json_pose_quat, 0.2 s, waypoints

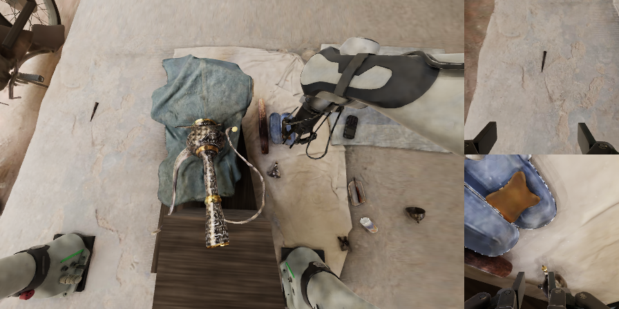R 478 -405 84, -51 24 -83, -52 -85 8, 29. L 353 525 390, 47 0 -88, 1 -100 1, 88. Camera 298 -197 685, 20 3 -98, 5 -100 -2
{"right": {"position": [0.478, -0.405, 0.084], "rotation": [0.045, -0.916, 0.271, 0.292], "gripper": 0.029}, "left": {"position": [0.353, 0.525, 0.390], "rotation": [0.004, 0.970, 0.006, 0.244], "gripper": 0.088}}

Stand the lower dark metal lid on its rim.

{"right": {"position": [0.449, -0.393, 0.086], "rotation": [0.088, -0.921, 0.162, 0.344]}}
